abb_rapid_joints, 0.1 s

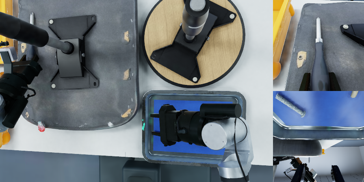R joints 2 -25 0 -112 -76 84 0, 154 -122 102, -7 78 -62, -100 -8 2, 43. L joints -39 77 -69 -108 -16 41 -21, 371 331 78, 71 1 -71, 1 -100 0, 29. Camera 303 -200 866, -6 18 -98, 0 -98 -18
T_ROB_R: MoveAbsJ [1.6,-25.4,0.3,-112.1,-75.9,84.3,0.0], vmax, fine, tool0;
T_ROB_R: g_MoveTo 42.9;
T_ROB_L: MoveAbsJ [-38.6,76.7,-68.8,-107.8,-15.7,40.9,-20.6], vmax, fine, tool0;
T_ROB_L: g_MoveTo 28.9;

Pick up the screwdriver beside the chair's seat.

T_ROB_R: g_MoveTo 43.2;
T_ROB_L: g_MoveTo 0.0;
